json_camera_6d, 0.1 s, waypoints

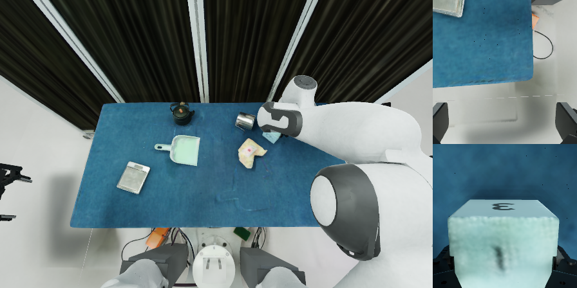R 268 -62 893, -1 39 92, 74 63 -26, 60. L -521 143 512, 0 39 92, -8 92 -39, 85. Camera 845, 1 -39 -92
{"right": {"position": [0.268, -0.062, 0.893], "rotation": [0.678, -0.675, 0.293, 0.735, 0.626, -0.258], "gripper": 0.060}, "left": {"position": [-0.521, 0.143, 0.512], "rotation": [0.997, 0.074, -0.027, -0.079, 0.916, -0.394], "gripper": 0.085}}

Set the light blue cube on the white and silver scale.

{"right": {"position": [0.268, -0.071, 0.873], "rotation": [0.687, -0.665, 0.293, 0.727, 0.635, -0.262], "gripper": 0.020}, "left": {"position": [-0.521, 0.143, 0.511], "rotation": [0.997, 0.068, -0.028, -0.074, 0.920, -0.384], "gripper": 0.085}}
